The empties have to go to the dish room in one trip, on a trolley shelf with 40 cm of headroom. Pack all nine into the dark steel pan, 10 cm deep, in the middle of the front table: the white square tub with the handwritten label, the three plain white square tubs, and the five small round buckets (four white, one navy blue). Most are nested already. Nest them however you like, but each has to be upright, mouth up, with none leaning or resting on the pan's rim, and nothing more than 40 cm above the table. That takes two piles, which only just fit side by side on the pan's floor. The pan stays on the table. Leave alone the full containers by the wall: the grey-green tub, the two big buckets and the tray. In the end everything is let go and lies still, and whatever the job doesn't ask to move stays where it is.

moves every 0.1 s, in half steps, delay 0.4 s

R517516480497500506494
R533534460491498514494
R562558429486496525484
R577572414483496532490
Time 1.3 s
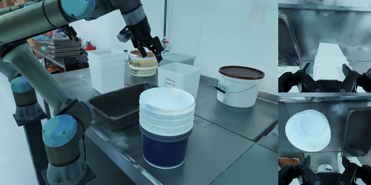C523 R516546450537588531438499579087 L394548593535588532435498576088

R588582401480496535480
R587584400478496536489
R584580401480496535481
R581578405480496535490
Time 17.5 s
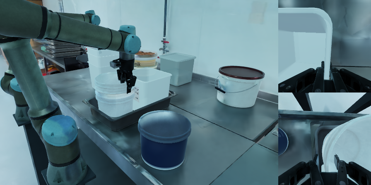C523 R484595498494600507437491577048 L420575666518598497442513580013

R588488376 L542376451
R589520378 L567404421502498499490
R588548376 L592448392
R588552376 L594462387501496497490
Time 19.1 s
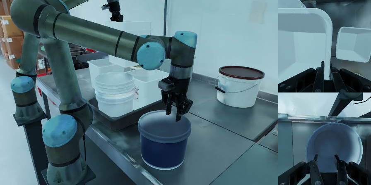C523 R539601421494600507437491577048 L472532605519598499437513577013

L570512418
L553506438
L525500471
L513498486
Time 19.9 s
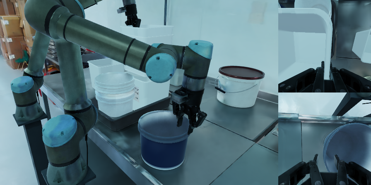C523 R545605413494600507437491577048 L496536576518598500435512575013

L502494499
hold
hold
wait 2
R500516500 L501520497500498500490
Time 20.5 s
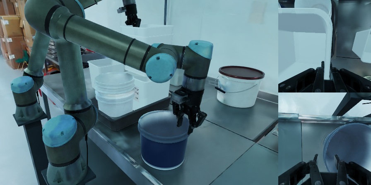C523 R545605413494600507437491577048 L496536576519598500435512575013

R500532500 L502536495501494502490
R502546499 L500548496
R502546499 L499542498
R502546499500500500460 L498562501
R500544500500500500460 L500578500
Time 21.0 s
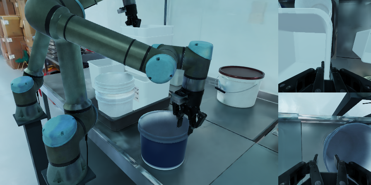C523 R545606413494600507437491577048 L496538576518598500434512574013

R500528500500500500460 L500604500
R500510500500500500468 L500614500
R500500500500500500485 L497624499
R500500500500500500488 L497624499
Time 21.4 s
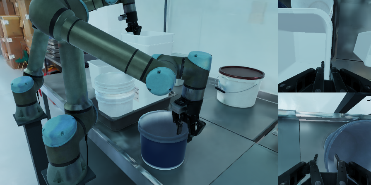C523 R545615413494600507437491577039 L496549576518598501433511573013

R500498500500500500488 L500604500
R500498500500500500488 L500582500
R499468503 L501556502
R500436504 L498544501
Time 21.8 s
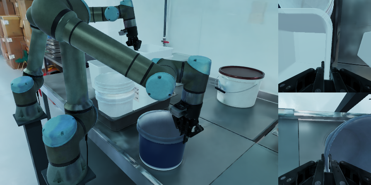C523 R545617413494600507437491577012 L496570575518598501433511573013

R489388517 L501522502500500500536
R479364529 L500510500500500500536
R466350547 L500502500500500500536
R460354557 L500502500500500500523
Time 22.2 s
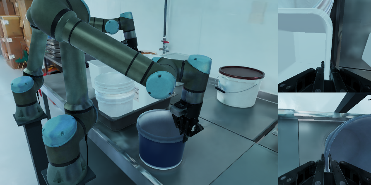C523 R545614413493600507437490577012 L496585575518598501433512573013

R451358566 L498472501500500500510
R451358566 L498442501
R445364572 L486398516
R444368577 L474378532
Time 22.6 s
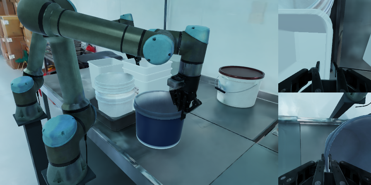C523 R541590419493600507437490577012 L496587575518598501433512573044

R432382590 L442394569501502497500
R428394599 L421424594503504496500
R415420613 L401462616503504494500
R412436619 L399476617503504496500
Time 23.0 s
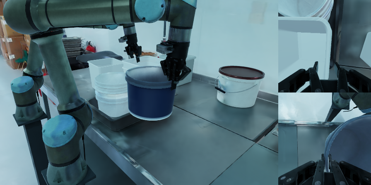C523 R532565431493600507437490577012 L495575577518598501433512573048

R404462626 L397498618502504495500
R405476628 L397508618502504495500
R401498629 L399528617502504495500
R404506630 L401538616503504496500
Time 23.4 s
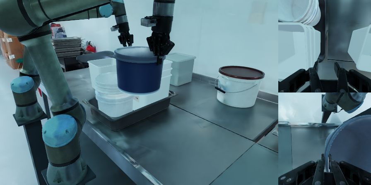C523 R518547450493600507437491577012 L481562594521598501435513575048

R405514625 L403552612503504496500
R410514620 L404556610502504495500
R432512593 L404560610502504495500
R449508570 L404562610502504495500
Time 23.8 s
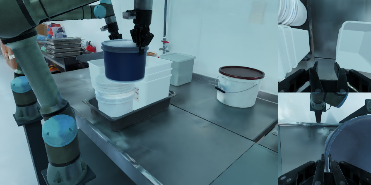C523 R500544474494600507437491577012 L462564615524597502437514577048

R477502533 L404564610503504496500
R490500515 L406564609503504496500
L411560606503504496500
L415558600500504496500
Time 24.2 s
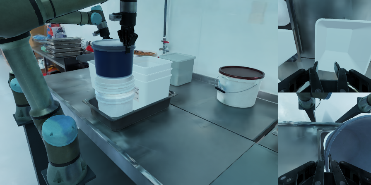C523 R486546493494600507437491577012 L445574636527596503440515578048

L434544576
L451532558501502497500
L477516528
L489508513
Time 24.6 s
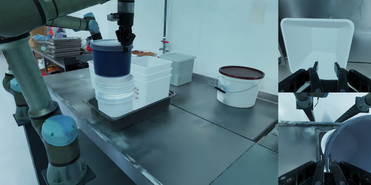C523 R484546496494600507437491577012 L428585656530595503442515580048

hold
hold
hold
R502514504499500498490 L498520501
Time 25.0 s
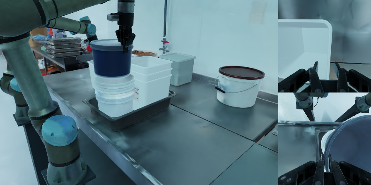C523 R484546496494600507437491577012 L420590665532595503443516581048

R506530506496500497490 L498538501
R506544506 L499554503
R502544504 L501554502
R498550501 L500554500499500503460
R497554499 L500550500499500503460
R499578498 L500532500500500500460
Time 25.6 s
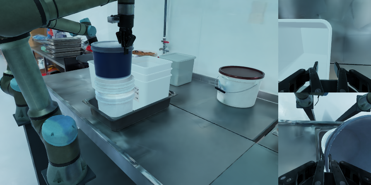C523 R484549497495600506436492577012 L420595665532595503443516581048

R499596498 L500514500500500500471
R499608498 L500500500500500500487
R499606498 L497500499500500500491
R499586498 L500500500500500500491
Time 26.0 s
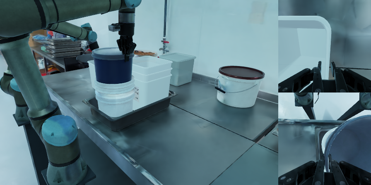C523 R485561498495600506436492577012 L420605665531595503443516581013

R498566496 L500500500500500500491
R499544498 L501470497
R499536498 L503442496
R499520498500500500536 L518394483
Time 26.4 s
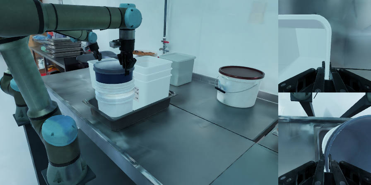C523 R485578498495600506436492577012 L420605665531595503443516581010

R499510498500500500536 L528372472502498499491
R497504499500500500536 L540356456
R497502499500500500526 L542358451502496499491
R500474496500500500515 L547356448
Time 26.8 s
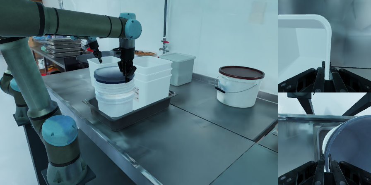C523 R485586498495600506436492577012 L421599664530595503443516581010

R504444491 L545356449500496500491
R529416464499500498507 L546356446
R551412439500500500505 L548358445
R577436407500500500510 L553364438501498497491
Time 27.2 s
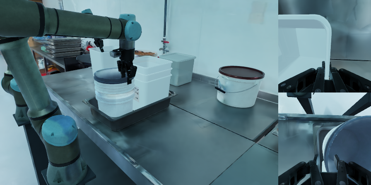C523 R484586497495600506436492577048 L428571656530595504442516580010

R589462394500500500506 L557370433
R595484384500500500511 L566382420500496500491
R595484384500500500506 L572390414
R595484384500500500510 L583414404500496500491
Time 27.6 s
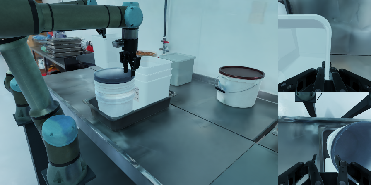C523 R493571488495600506436492577055 L437546646530595504441516579010

R595482384499500498505 L587424400
R597484383500500500510 L594444391
R597484383500500500506 L597456388500498500491
R597486385500500500511 L599478384
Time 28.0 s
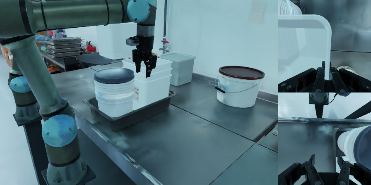C523 R508568469495600506436492577065 L449528632530595504439516578010

R596486386500500500505 L599488384500496500491
R591486390498500501509 L599502384
R585486396498500501505 L601506383
R564490421498500501506 L597508388500498500491
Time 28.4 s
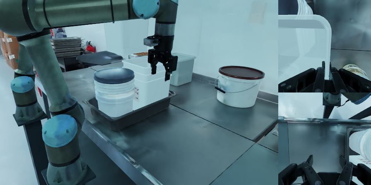C523 R526565448496600506436493577076 L466518613531595505438516577010

R548494441 L591508393
R522498473 L568508419
R510500488 L551506439500498500491
L526500473
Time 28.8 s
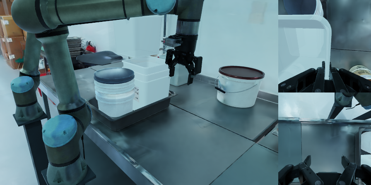C523 R542562429496600505436493577085 L484518591530595505437516576010

L511498487
hold
hold
hold
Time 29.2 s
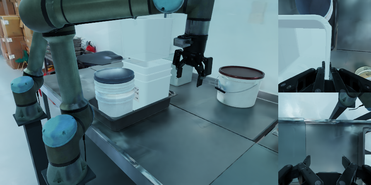C523 R547562423495600505436493577087 L497520576530595506436516575010

L499516498
L497532495503498501491
L497544495
L498542496
L500562500
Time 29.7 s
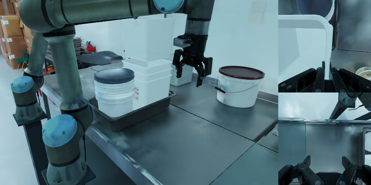C523 R547562423495600505436493577087 L497520576530595506436516575010

L500578500
L497602499
L497612499
L497622499
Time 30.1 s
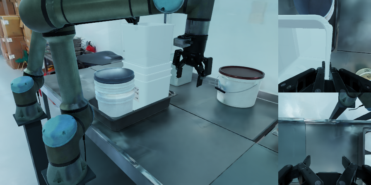C523 R547562423495600505436493577087 L497529576529595507435514575010

L500620500
L500600500
L500578500
L500548500
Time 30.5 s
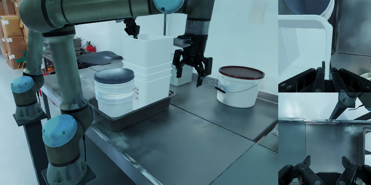C523 R547562423495600505436493577087 L497551576529595507435514575010

L500536500
L500518500499500498539
L500510500499500498539
L500502500500500500539
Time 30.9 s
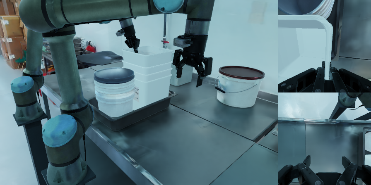C523 R547562423495600505436493577087 L497566576529595507435514575010

L500498500500500500526
L498476501500500500518
L496454500500500500506
L473420505500500500515
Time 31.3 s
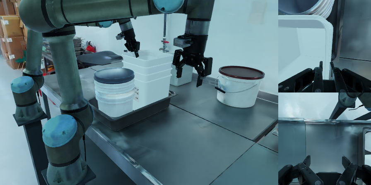C523 R547562423495600505436493577087 L497570576530595507435515575036

L453406509500500500510
L420412515500500500521
L399428519502500499512
L390450522502500499520
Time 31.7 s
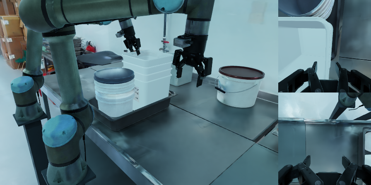C523 R547562423495600505436493577087 L496565576530595507435515575054

L398460520500500500509
L422474514498500501512
L442480510
L471492504
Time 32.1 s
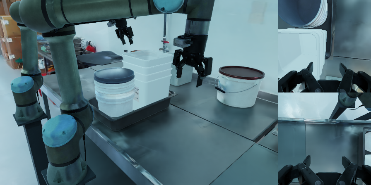C523 R547562423495600505436493577087 L481550578530595507435515575075

L488496502
hold
hold
hold
